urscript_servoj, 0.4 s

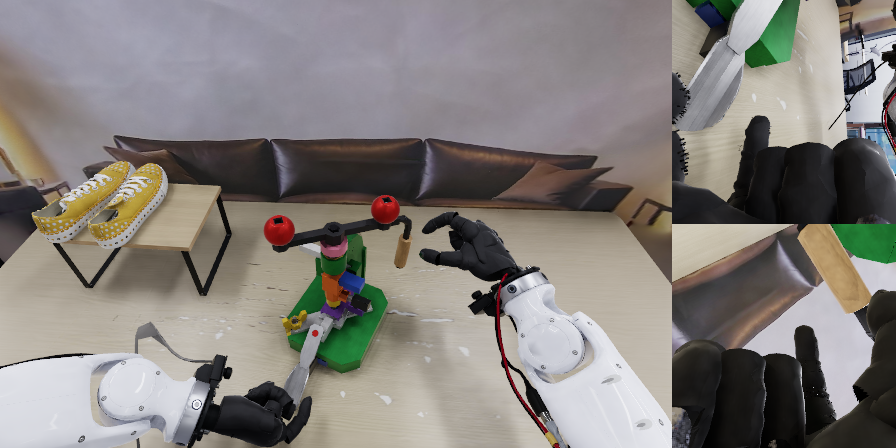R joints -87 -62 80 -86 -22 -21 -3, 528 -173 215, 24 96 -17, -97 24 0, 42, tips -51 -118 198, -29 -167 200, -42 -128 96, -29 -131 86, -8 -124 83. L joints 39 -34 13 -97 143 20 31, 334 71 57, 69 -32 -65, -39 -92 4, 52, tips -31 118 204, -19 179 192, -28 134 93, -16 135 89, 2 128 78. Camera 83 -17 686, 72 1 -69, 1 -100 -1
servoj([-1.5110, -1.0818, 1.3965, -1.5058, -0.3923, -0.3596, -0.0606]) # right
rq_move(140) # right
set_thumb([-0.051, -0.118, 0.198]) # right
set_index([-0.029, -0.167, 0.200]) # right
set_middle([-0.042, -0.128, 0.096]) # right
set_ring([-0.029, -0.131, 0.086]) # right
set_little([-0.008, -0.124, 0.083]) # right
servoj([0.6820, -0.5854, 0.2320, -1.6874, 2.4894, 0.3550, 0.5436]) # left
rq_move(119) # left
set_thumb([-0.031, 0.118, 0.204]) # left
set_index([-0.019, 0.179, 0.192]) # left
set_middle([-0.028, 0.134, 0.093]) # left
set_ring([-0.016, 0.135, 0.089]) # left
set_little([0.002, 0.128, 0.078]) # left

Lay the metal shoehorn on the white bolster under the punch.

rq_move(136) # right
servoj([0.7007, -0.6297, 0.2355, -1.6209, 2.5096, 0.3799, 0.5261]) # left
rq_move(123) # left
set_thumb([-0.030, 0.119, 0.204]) # left
set_index([-0.018, 0.179, 0.192]) # left
